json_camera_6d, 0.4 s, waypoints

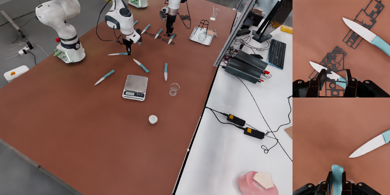R -135 -351 1228, -4 40 91, 16 91 -39, 21. L 197 -572 1411, -8 63 78, -18 -78 61, 44. Camera 848, 8 -59 -81
{"right": {"position": [-0.135, -0.351, 1.228], "rotation": [0.986, -0.131, 0.099, 0.160, 0.906, -0.392], "gripper": 0.021}, "left": {"position": [0.197, -0.572, 1.411], "rotation": [-0.981, 0.086, -0.175, -0.176, -0.775, 0.606], "gripper": 0.044}}

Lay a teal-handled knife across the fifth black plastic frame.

{"right": {"position": [-0.088, -0.343, 1.228], "rotation": [0.940, 0.280, -0.197, -0.337, 0.857, -0.391], "gripper": 0.000}, "left": {"position": [0.150, -0.495, 1.361], "rotation": [-0.936, -0.321, 0.145, 0.342, -0.726, 0.597], "gripper": 0.004}}
